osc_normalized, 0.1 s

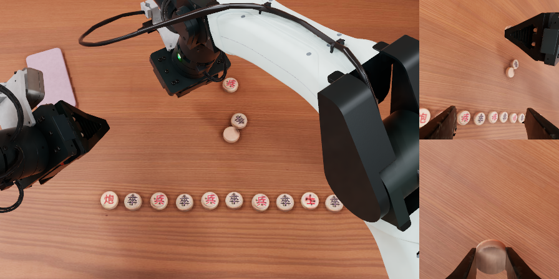R 407 74 70, 19 25 -95, 55 -83 -11, 23. L 269 184 158, 55 -49 -67, 16 -73 67, 49. Camera -7 20 707, 44 1 -90, 1 -100 0

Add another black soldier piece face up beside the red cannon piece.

[-0.091, -0.045, 0.083, 0.214, 0.022, -0.127, 1.00, -0.020, -0.077, 0.054, -0.064, -0.193, -0.161, -0.23]
